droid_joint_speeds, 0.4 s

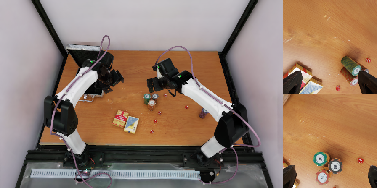R joints 35 90 78 -41 2 13, 348 -71 198, 51 31 -80, 39 -91 -11, 89. L joints -19 99 86 -58 12 -54, 358 144 163, 24 -30 -92, 50 -78 38, 70. Camera -178 1 952, 52 1 -85, 0 -100 -1

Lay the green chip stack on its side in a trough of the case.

[0.00, 0.00, 0.00, 0.00, 0.00, 0.00, 0.00, -0.10, 0.61, 0.57, -0.33, 0.33, -0.42, 0.21]
